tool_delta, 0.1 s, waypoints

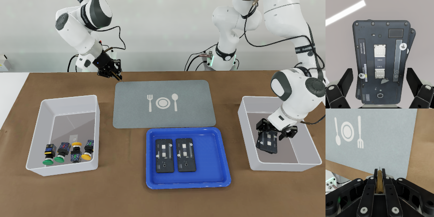R -198 738 712, 47 88 5, -88 47 -9, 11. L 498 836 450, 0 100 1, -96 -1 28, 87. Camera 853, 2 81 58, 100 -2 0

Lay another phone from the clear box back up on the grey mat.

R500500499500500499489 L502500502500500500501
